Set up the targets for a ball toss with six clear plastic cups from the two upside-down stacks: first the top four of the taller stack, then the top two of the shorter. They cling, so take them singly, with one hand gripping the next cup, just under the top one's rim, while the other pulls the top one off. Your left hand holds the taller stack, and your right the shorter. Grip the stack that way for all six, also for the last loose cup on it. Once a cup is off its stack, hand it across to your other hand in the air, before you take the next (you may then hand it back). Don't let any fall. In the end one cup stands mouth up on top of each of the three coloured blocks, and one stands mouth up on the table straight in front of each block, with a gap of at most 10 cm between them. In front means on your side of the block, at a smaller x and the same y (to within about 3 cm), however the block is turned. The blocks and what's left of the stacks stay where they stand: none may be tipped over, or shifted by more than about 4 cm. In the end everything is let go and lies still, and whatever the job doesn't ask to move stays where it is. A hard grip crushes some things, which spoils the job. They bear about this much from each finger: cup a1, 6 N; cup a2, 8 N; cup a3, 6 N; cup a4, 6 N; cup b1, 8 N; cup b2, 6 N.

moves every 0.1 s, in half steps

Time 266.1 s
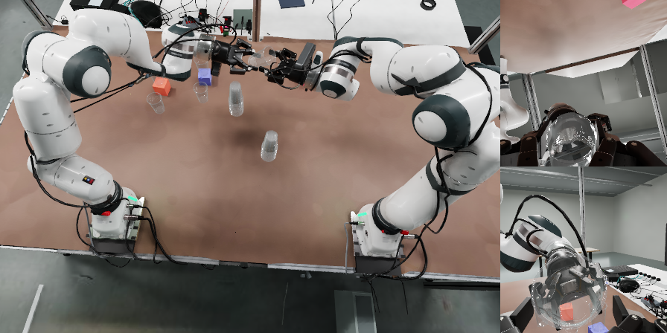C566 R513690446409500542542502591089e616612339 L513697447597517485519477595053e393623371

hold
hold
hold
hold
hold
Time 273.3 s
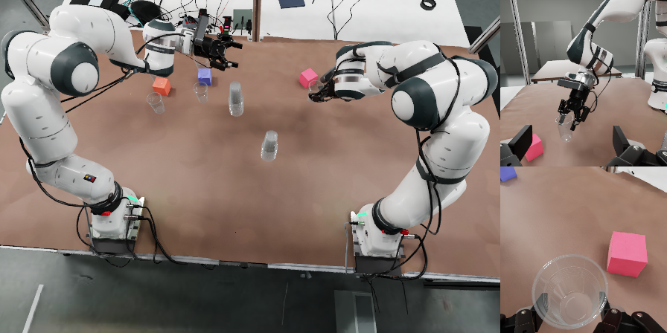C566 R578753458453575547570500571062e613620354 L496693451598517486485506401089e387618368

L491500488
L496502494
L498504500
L500504504
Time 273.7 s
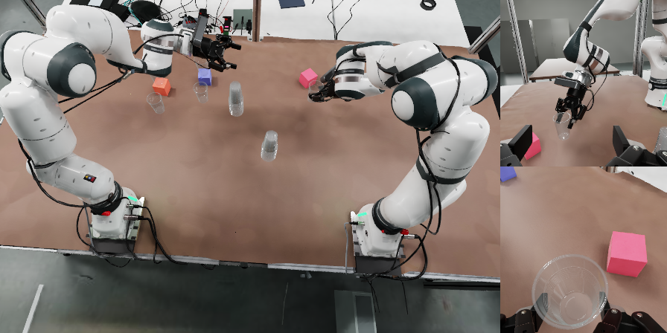C566 R578753458453575547570500571062e613620354 L495693449597518485484507402089e386617366

L502502504
L502502506
L502502504
L502502504
L502502504
L502502504
L502502504
R493512510 L502502504
R485524521502500500500 L502502504
R487524523 L504502504
R487534525 L504500504
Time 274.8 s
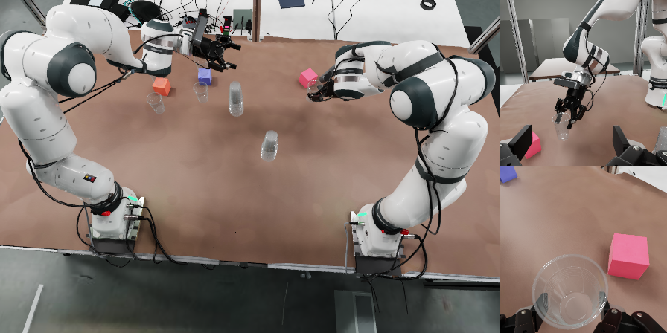C566 R577754459452574547570500571062e612621355 L495694449597518485484507402089e386618367

R487538525504502500500 L504500504
R491540520 L504498504
R493540516 L504498502
R497532512
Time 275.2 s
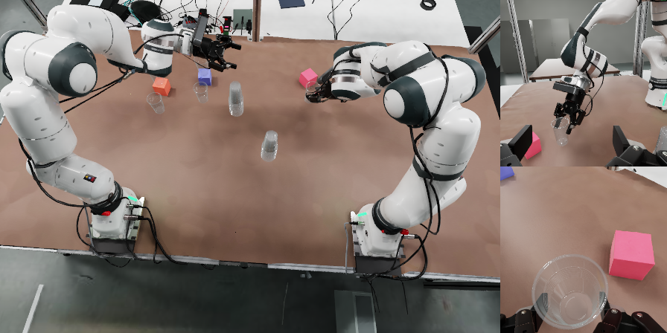C566 R576758460452574547570501571062e610624358 L495694450597518485484507402089e386618367

R499528512
R499526512
R501524510
R501526510
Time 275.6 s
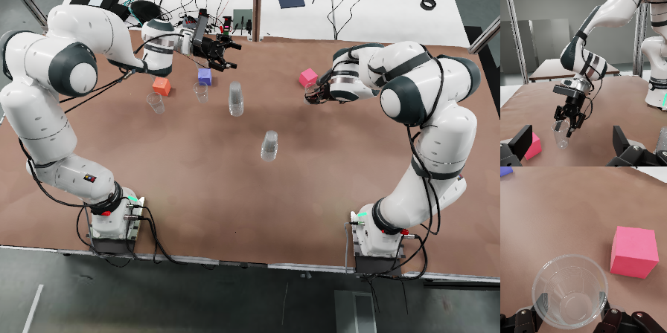C566 R576761460452574547570501571062e609625359 L496694450597518485484507402089e386618367

R502528510
R503526512
R503522512
R503516512
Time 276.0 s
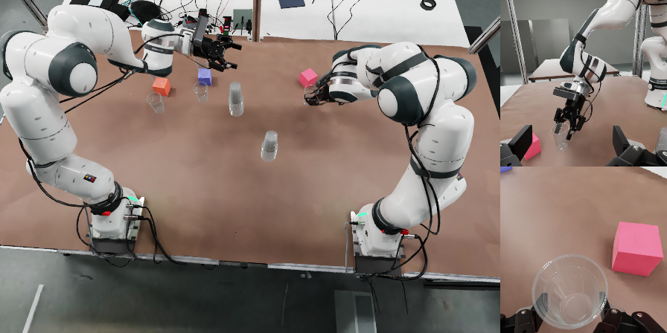C566 R575763460452574547570501571062e609626361 L496694450597518485484506402089e387618367

R505512512
R505508512
R504508510
R504508510
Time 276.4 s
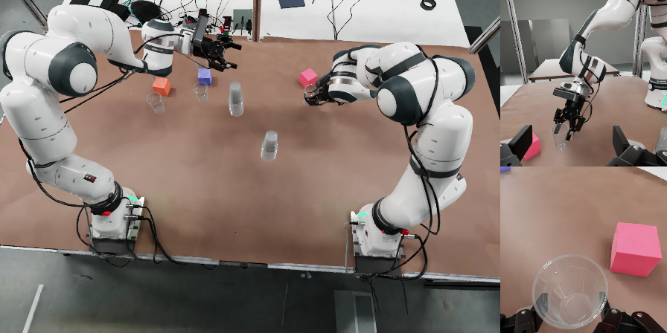C566 R576764461452574548571500571062e609627361 L496694450597518485484506402089e386618367

R502508506
R500506504
hold
hold
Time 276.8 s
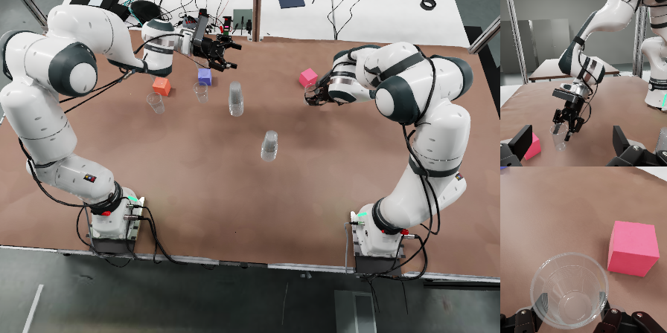C566 R576765462453574548571499571062e608628362 L496694450597518485484506402089e386618367

R498498496
R498496496
R498496496
R500498496
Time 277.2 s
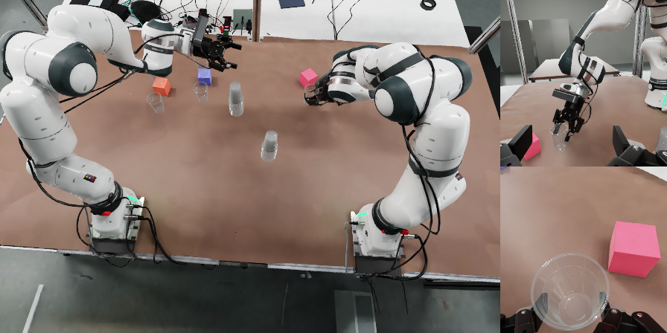C566 R576765462453574548570499571062e608628362 L496694450597518485484506402089e386618367

R500498496
R502498498
R502498498
R502498498
hold
R500498496
R500498496500500500527
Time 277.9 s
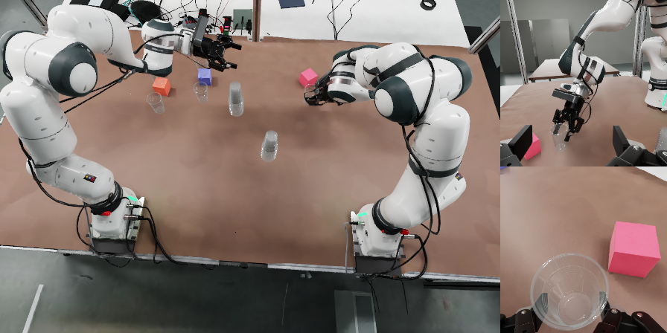C566 R576765462453574548571499571063e608628362 L496694450597518485484506402089e386618367

R500498496500500500527
R500498496500500500525
R500498496500500500513
R500498496
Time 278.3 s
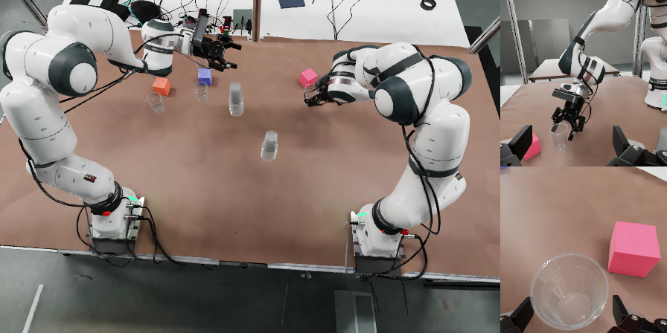C566 R576765462453574548571499571089e608628362 L496694450597518485484506402089e386618367

R500498496
hold
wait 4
R513480489 L486520499500498508500
R525464477 L472540497499496516500
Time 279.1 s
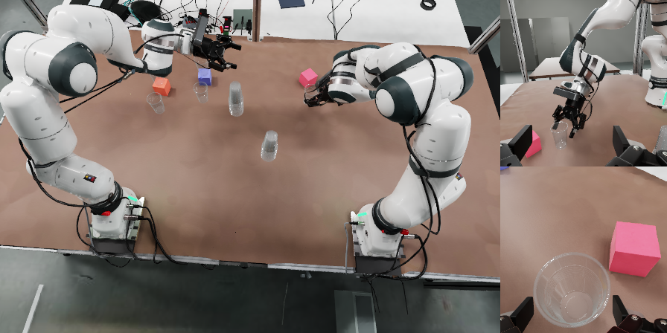C566 R576764461453573549571499571089e608627361 L495695450597520485484506402089e386618367

R530448468 L456560492499494522500
R530436462500496500500 L445572489497492526500
R526434461500494500500 L439572483497492528500
R496436464500486506500 L435572481498492530500
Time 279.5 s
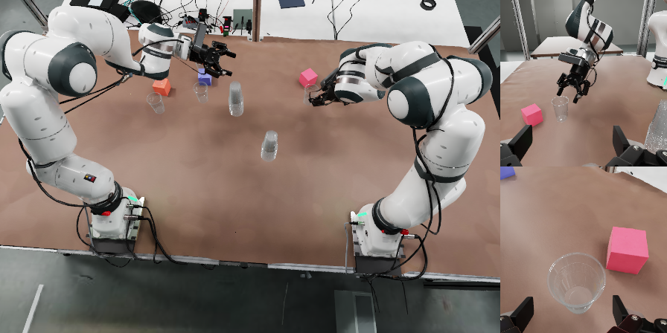C566 R579756457452573549570498571089e612621355 L489707450594533488486504401089e386618367

R468440470501480510500 L433568479498492530500
R447444477499476512500 L435566479498490530500
R429452482499472514500 L441558479499492526500
R415458486499470516500 L449550477499494524500
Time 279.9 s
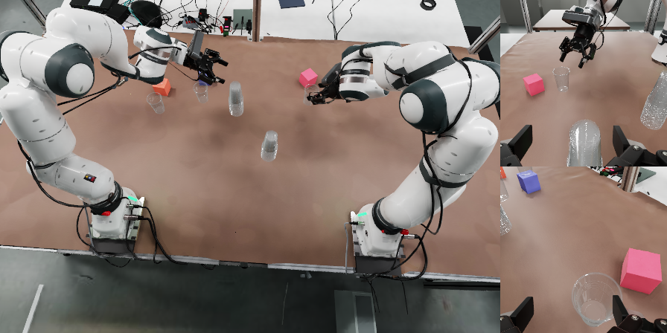C566 R572747454443568545561499579089e615617349 L480718450588546492490501400089e386617365

R407462489499470516500 L455546476499494522500
R434476493497478512500 L469528480499496514500
R432478497497478510500 L479512481498498508500
R424478502499476512500 L487500483
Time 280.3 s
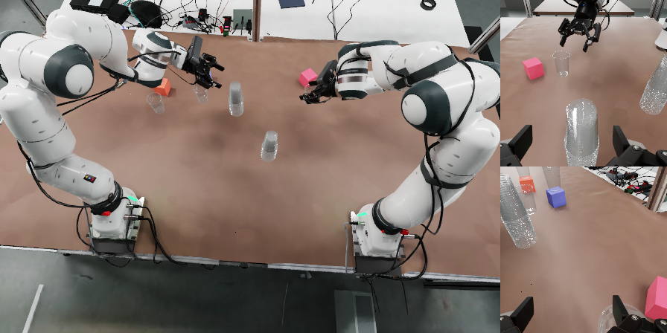C566 R561742451433563538551502586089e615616348 L477723449585552493492500400089e386616365

R410474505499472514500 L489496485
R402482505499468514500 L491494484
R398494507499468514500 L491494484
R400506509499468512500 L493494486
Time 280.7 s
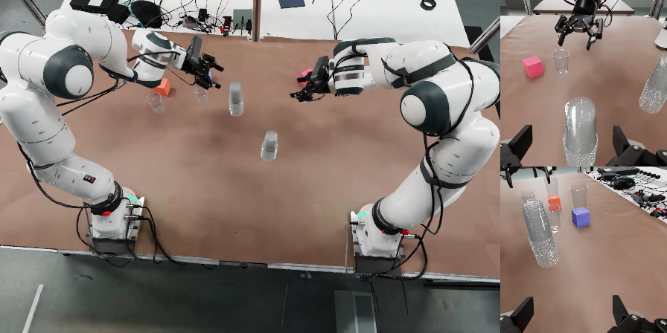C566 R547736450422556529537503593089e614617349 L476723448585553493492500400089e386616364

R400524509499468512500 L495494488
R398534511499466510500 L498496492
R400542511501466510500
R401550513501464510500
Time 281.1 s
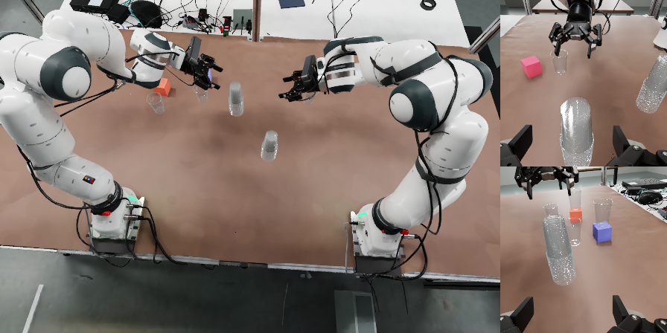C566 R533736448415549518523504597089e611621354 L475722447584553493492500400089e385615362

R403558513502464510500 L500502504
R402562511502464510500 L502502504
R431556513500474506500 L502502504
R430556511500474508500 L502502504
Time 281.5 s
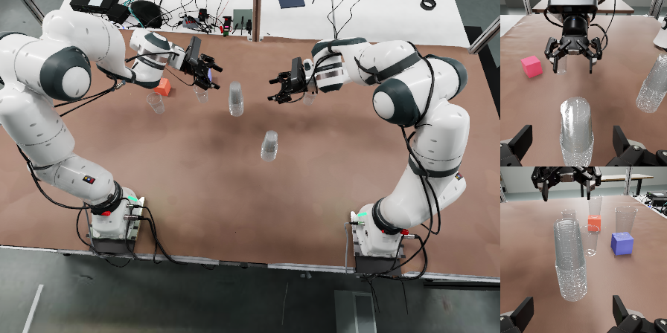C566 R520740448410543507509503600089e605629362 L475722447584553493492500400089e385615362

R432554509500474508500 L502502504
R430552508500472508500 L502502504
R436552509500474506500 L502502504
R454548510500480504500 L502502504
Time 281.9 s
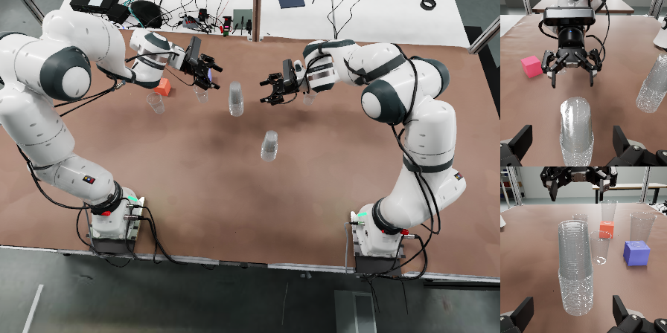C566 R511744448408538498498501600089e602636367 L475722447584553493492500400089e385615362

R462544510500482502500 L502502504
R470540505500484502500 L502502504
R472536503498484502500 L502502504
R474536503498486502500 L502502504
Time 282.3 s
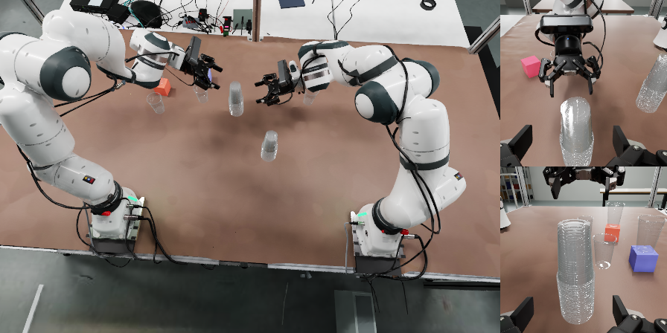C566 R506746448407536494493499600089e600640370 L475722447584553493492500400089e385615362

R476536503498486500500 L502502504
R478538503498486500500 L502502504
R480538503498488500500e502546534 L502502504
R480538501498488500500
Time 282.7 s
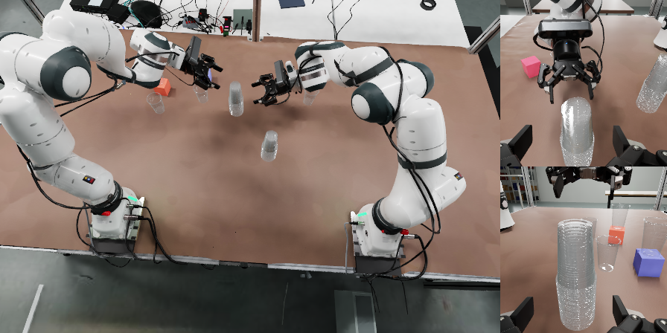C566 R503747448407535491490498599089e599643372 L475723447584553493492500400089e385615362

R488534503496490500500
R496532506496492500500
R502528510496494498500
R504526508496494498500
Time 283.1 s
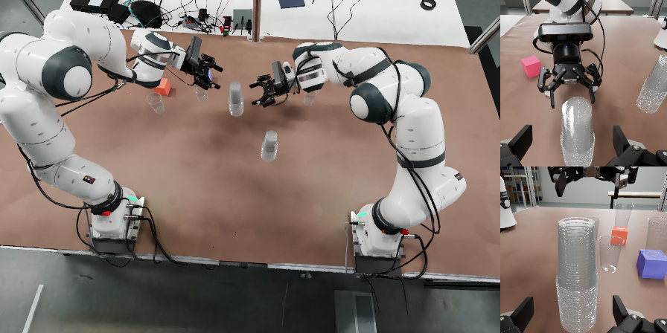C566 R501748448407535490488498599089e599645373 L476723447585553493492500400089e386615363

R504524506496494498500
R504524506496494498500
R502522506496496500500
R500516506
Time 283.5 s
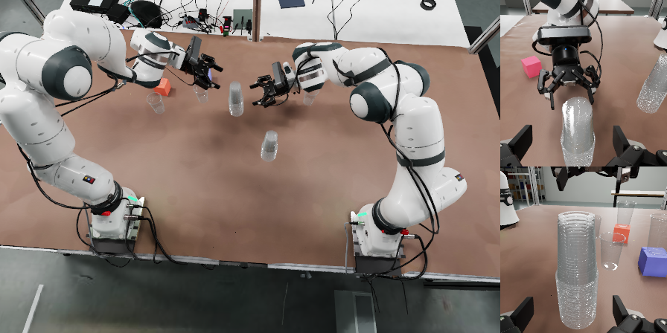C566 R502750448407535487486498599089e599647375 L476723448585553493492500400089e386615363

R498508502
hold
R498496498
R498494496
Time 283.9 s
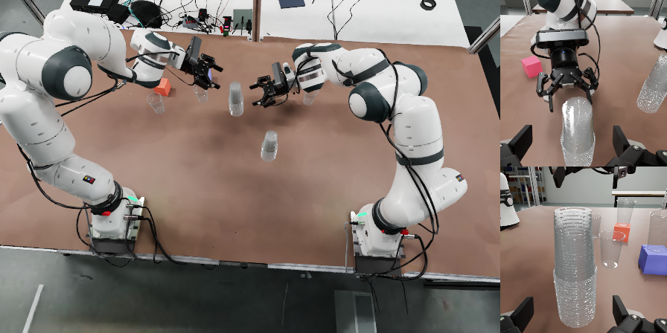C566 R502752449407534487486500599089e600649376 L476723448585553493492500400089e386615363

R500496496
R502496496
R502498496
R502498496
R502498496
R502498496
R502498496
R484506493 L518510497
R465516490 L534520494
